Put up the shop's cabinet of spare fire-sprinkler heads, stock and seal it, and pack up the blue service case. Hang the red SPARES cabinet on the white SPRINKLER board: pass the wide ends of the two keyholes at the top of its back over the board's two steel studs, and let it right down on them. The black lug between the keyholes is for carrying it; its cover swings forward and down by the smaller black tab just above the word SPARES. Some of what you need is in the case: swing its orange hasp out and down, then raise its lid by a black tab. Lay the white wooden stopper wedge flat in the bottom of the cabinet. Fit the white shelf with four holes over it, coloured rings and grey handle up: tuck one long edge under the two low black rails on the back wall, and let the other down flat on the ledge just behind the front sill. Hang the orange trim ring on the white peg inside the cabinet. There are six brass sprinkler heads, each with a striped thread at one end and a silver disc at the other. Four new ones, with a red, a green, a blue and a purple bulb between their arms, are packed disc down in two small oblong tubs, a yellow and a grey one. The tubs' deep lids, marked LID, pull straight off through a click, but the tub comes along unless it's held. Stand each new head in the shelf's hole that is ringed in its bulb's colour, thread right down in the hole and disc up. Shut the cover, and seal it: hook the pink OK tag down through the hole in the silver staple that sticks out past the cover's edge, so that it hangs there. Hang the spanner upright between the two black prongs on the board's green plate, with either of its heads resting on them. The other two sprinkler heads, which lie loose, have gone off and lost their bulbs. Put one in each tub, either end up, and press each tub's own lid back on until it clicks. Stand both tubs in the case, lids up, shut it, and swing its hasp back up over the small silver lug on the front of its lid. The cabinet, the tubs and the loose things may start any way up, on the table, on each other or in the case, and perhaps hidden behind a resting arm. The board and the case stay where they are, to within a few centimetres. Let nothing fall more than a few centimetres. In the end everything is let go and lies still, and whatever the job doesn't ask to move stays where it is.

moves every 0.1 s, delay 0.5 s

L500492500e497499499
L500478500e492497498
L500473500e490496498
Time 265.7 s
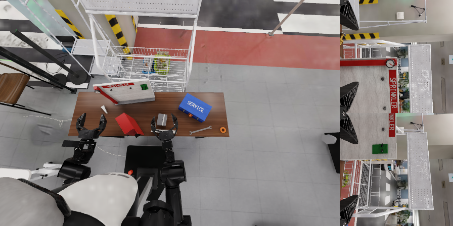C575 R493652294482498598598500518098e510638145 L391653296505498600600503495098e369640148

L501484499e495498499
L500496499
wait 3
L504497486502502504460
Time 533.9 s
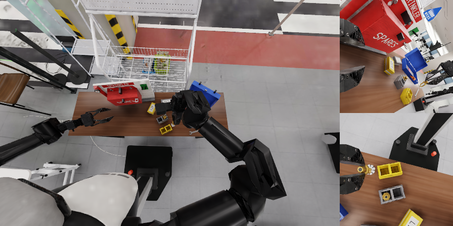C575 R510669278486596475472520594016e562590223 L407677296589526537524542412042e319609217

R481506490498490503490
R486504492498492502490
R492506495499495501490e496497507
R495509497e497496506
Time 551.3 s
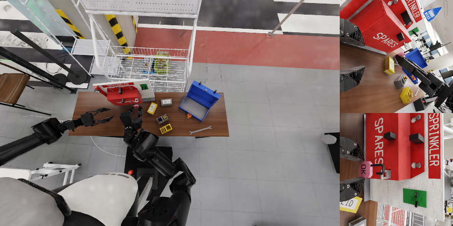C575 R448673307490550586599500512033e517650197 L407677296589526537524542412042e319610217

hold
hold
hold
hold
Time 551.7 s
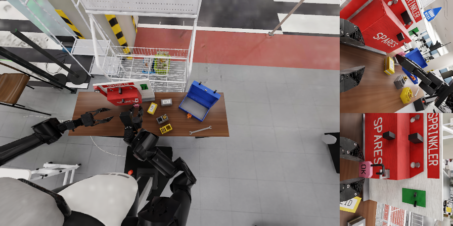C575 R448673307490550586599500512033e518650198 L407677296589526537524542412042e319610217

R499500508
R498501515
R498500513500501500490
R498503509
R498506507
R499507506e504498507
R498507502e505497506
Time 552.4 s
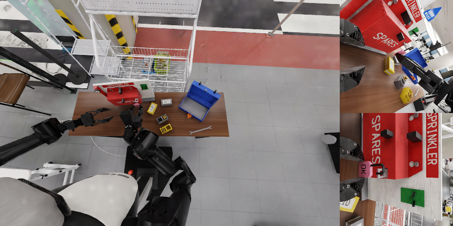C575 R448673310490550586599499512033e517650200 L407677296589526537524542412042e319610217

R500508500
R499508499
R499508499
R499507499
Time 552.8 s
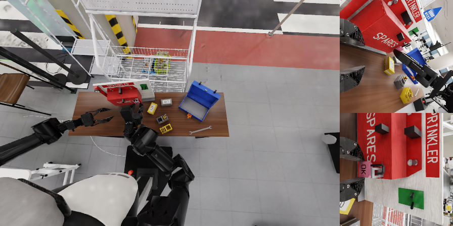C575 R448674313491550586599499511033e516650202 L407677296589526537524542412042e319610217

R499504498
R499502499
R499502499
R499501499
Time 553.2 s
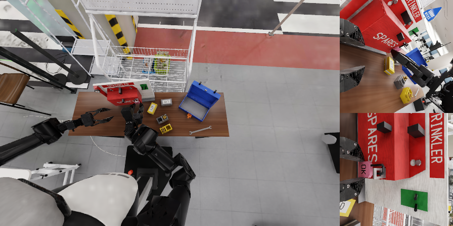C575 R448677314491550586599499511033e517649203 L407677296589526537524542412042e319610217

R499501499
R499501499
hold
hold
hold
R500500500499500500514
R500500500499500500512
R501499501500500501510
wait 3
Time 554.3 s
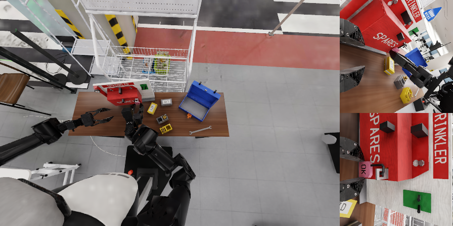C575 R448678314491550586599499511033e517649203 L407677296589526537524542412042e319610217

hold
R501494488
R502487476
R502483471
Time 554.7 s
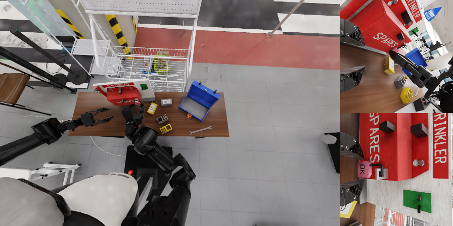C575 R448678314490550586599500511043e517649203 L407677296589526537524542412042e319610217

R503483471
R502490483
R500498495
hold
hold
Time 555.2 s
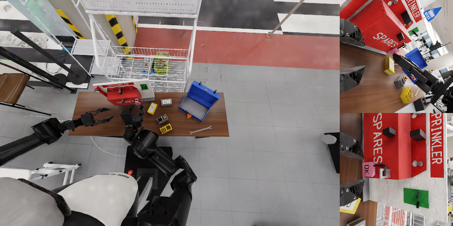C575 R449674308490551586599500511043e519649200 L407677296589526537524542412042e319610217

R509503503498493496524
R517506507495486493524
R525501514496485492518
R524500515496485492508
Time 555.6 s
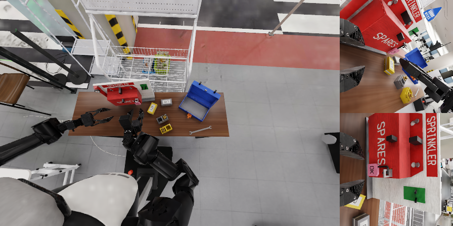C575 R449671302490550586599500511043e522648197 L407677296589526537524542412042e319610217

R524502514496485492500
R524502514496484492500
R524503513495484492500
R525502514495485491500
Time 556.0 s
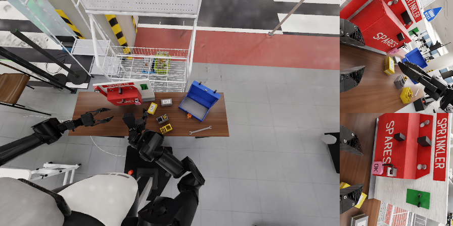C575 R453674303481556580597496526063e529645200 L407677296589526537524542412042e319610217

R524503512495485491500
R523503513495484492500
R523504512495484492500
R524504513496485491500
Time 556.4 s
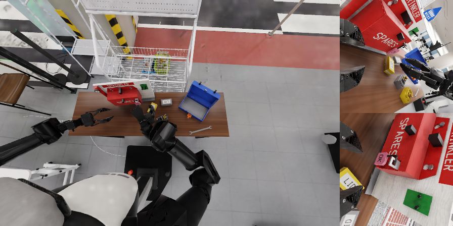C575 R461676306469565569586489549067e541635210 L407677296589526537524542412042e319610217

R523505512495484492500
R523504512495484492500
R524504512495485492500
R522505511495484492500
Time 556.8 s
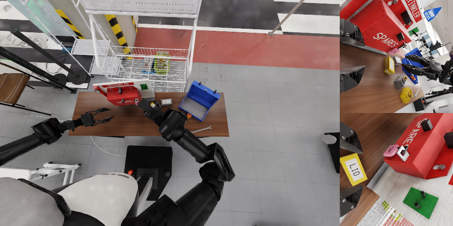C575 R471678311461576553568485572067e550620220 L407677296589526537524542412042e319610217

R524505512495484492500
R524505512495485492500
R523505512495485492500
R521505511494484492500
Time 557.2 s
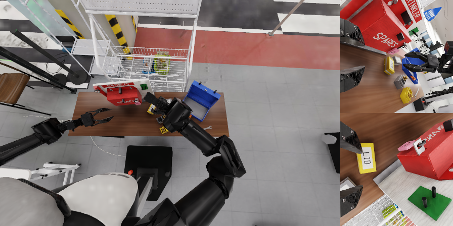C575 R478681314459583538549485586067e553611226 L407677296589526537524542412042e319610217

R520505511495485492500
R516504510496488494500
R513503507497491495500
R508502505499495497500
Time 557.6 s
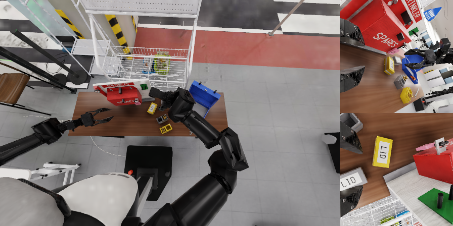C575 R489684318462591519522489597067e551604234 L407677296589526537524542412042e319610217

R506501504498495498500
R506502503498494498500
R507501505499495497500
R507502503498495497500
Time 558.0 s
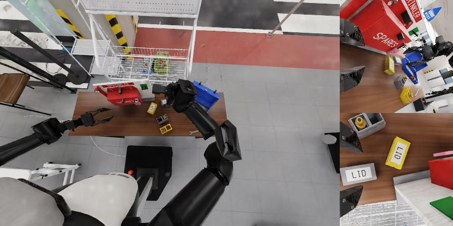C575 R496685321468595506503494600067e547601240 L407677296589526537524542412042e319610217

R506501503498495498500
R507502503498495498500
R504501503499497498500
R501500502
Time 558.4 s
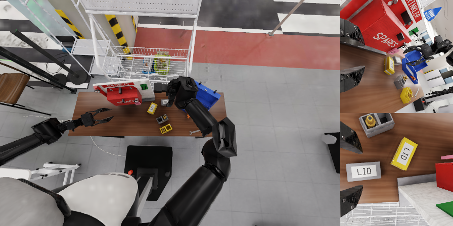C575 R498686322470595502496496600067e545601242 L407677296589526537524542412042e319610217

hold
hold
hold
R497510500
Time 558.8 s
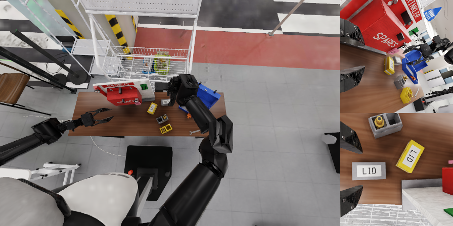C575 R501687323473596498489499599067e542600245 L407677296589526537524542412042e319610217

R494518501
R493521499499499499500
R496514499
R496511499
R497511499
R497511498
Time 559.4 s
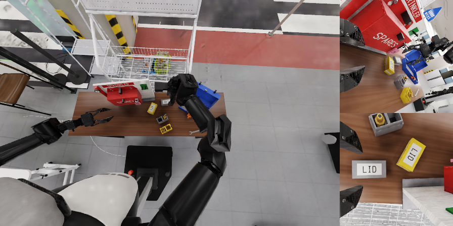C575 R500690324474596498489499599067e540601246 L407677296589526537524542412042e319610217

R497509499
R498508500
R498508499
R498508499
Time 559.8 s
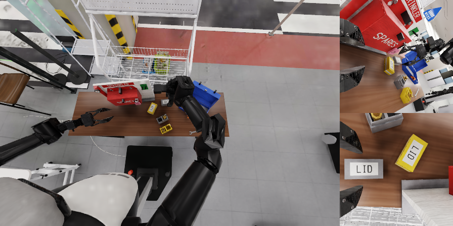C575 R499694324475597497489500599067e538603247 L407677296589526537524542412042e319610217

R498508499
R498505499500499500460
R499503499500500500460
R499501500500500500460
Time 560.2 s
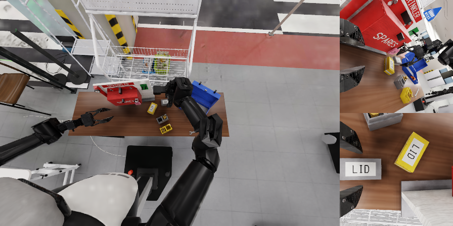C575 R498698324475597497488500599067e536605247 L407677296589526537524542412042e319610217

R499501500500500500460
R499501500500500500460
R499501499500500500460
hold
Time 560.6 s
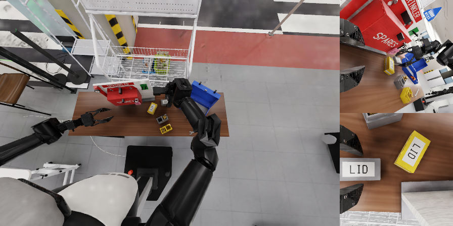C575 R497699323475597497488500599052e535606247 L407677296589526537524542412042e319610217

hold
hold
hold
R500484499
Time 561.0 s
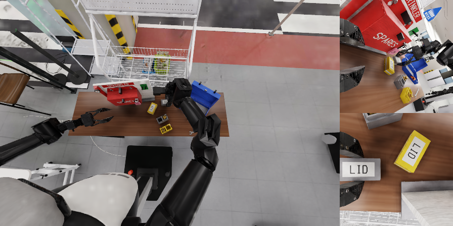C575 R497699323475597497488500599045e535605247 L407677296589526537524542412042e319610217

R500466499
R497460492501493501490
R492464482501487501490
R491476476500486500490
R491485479501487500490
R494491482501489500490
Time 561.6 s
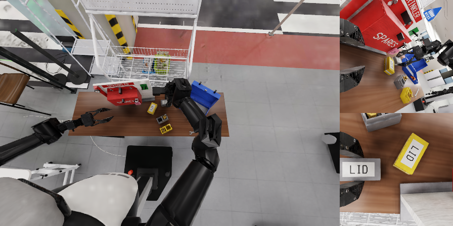C575 R497695322475597496488501599045e538604246 L407677296589526537524542412042e319610217

R498494490500494500490
R498494492500496500490
R498493491500495500490
R498493491500494500490
